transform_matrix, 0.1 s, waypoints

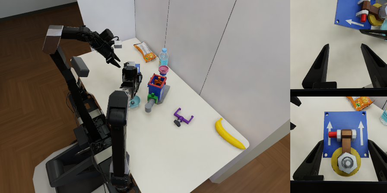R 325 121 133, 51 79 -35, 84 -54 -1, 80. L 275 204 175, 53 -26 -81, -39 -92 3, 58. Camera -15 -563 831, 34 54 -77, 85 -53 0
right matrix: 0.194 0.839 0.509 0.325 0.288 -0.545 0.788 0.121 0.938 -0.006 -0.347 0.133; gripper: 0.080
left matrix: 0.751 -0.394 0.529 0.275 -0.302 -0.918 -0.256 0.204 0.587 0.033 -0.809 0.175; gripper: 0.058

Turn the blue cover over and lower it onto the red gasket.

right matrix: 0.149 0.832 0.535 0.334 0.209 -0.555 0.805 0.109 0.966 -0.008 -0.257 0.194; gripper: 0.039
left matrix: 0.759 -0.326 0.564 0.287 -0.174 -0.936 -0.307 0.193 0.628 0.135 -0.766 0.183; gripper: 0.059
